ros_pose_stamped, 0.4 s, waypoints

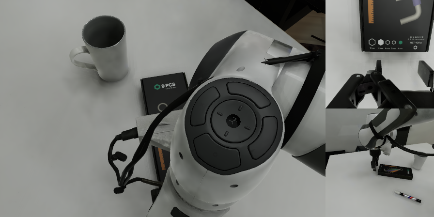R 720 245 38, -2 -1 -100, -85 52 2, 60. Camera 824 280 576, -30 -34 -89, -75 67 0
pose: {position: {x: 0.7201, y: 0.2452, z: 0.0377}, orientation: {x: 0.488, y: -0.873, z: -0.003, w: 0.012}}
gripper: {position: 0.0595}

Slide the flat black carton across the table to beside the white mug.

pose: {position: {x: 0.7145, y: 0.2184, z: 0.0249}, orientation: {x: 0.484, y: -0.875, z: 0.003, w: 0.002}}
gripper: {position: 0.0593}
